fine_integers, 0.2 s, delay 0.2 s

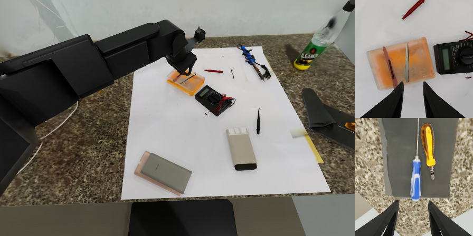R 388 -673 86, 12 16 -98, 82 -58 0, 44. L 655 -4 103, 22 -29 -93, -79 -62 1, 28. Base. Camera 219 26 516, 50 0 -87, 0 -100 0
38776,-67295,8573,-26984,-13955,-2790,4394,65497,-439,10327,26351,-12823,4963,2777,0,0,0

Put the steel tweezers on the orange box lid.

38770,-67285,8553,-26984,-13950,-2784,4502,65590,-115,10787,26330,-12807,5079,2862,-1,0,2
